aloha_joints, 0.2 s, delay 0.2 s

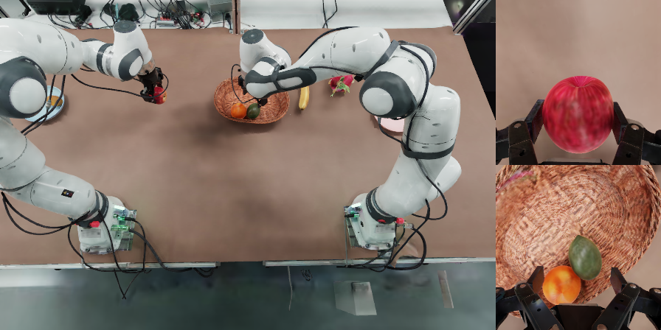R joints 31 30 15 -102 -14 131 102, 464 -64 116, 1 -3 -100, -73 -68 1, 85. L joints -18 9 -3 -132 2 143 -97, 488 344 126, -1 1 -100, 96 -27 -1, 68. Camera -233 -20 1101, 37 -2 -93, -2 -100 1
[-0.321, 0.164, -0.056, -2.311, 0.036, 2.487, -1.686, 0.79, 0.536, 0.523, 0.270, -1.779, -0.249, 2.279, 1.777, 1.00]

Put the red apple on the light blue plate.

[-0.237, 0.081, 0.004, -2.401, 0.002, 2.517, -1.577, 0.32, 0.516, 0.496, 0.283, -1.822, -0.222, 2.310, 1.766, 1.00]
